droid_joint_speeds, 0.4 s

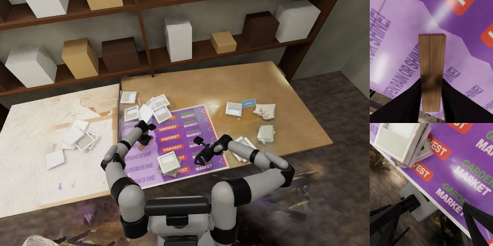R joints -55 62 -70 -115 68 48 -16, 354 -106 139, 1 49 -87, 74 -59 -32, 90. L joints -52 28 -55 -65 18 66 -41, 506 248 65, 0 -1 -100, -65 -76 0, 27. Camera -104 -33 1212, 55 1 -83, -2 -100 -3

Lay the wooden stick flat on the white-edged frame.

[0.00, 0.00, 0.00, 0.00, 0.00, 0.00, 0.00, 0.00, 0.00, 0.11, -0.01, -0.27, 0.16, 0.15, 0.14, 0.79]
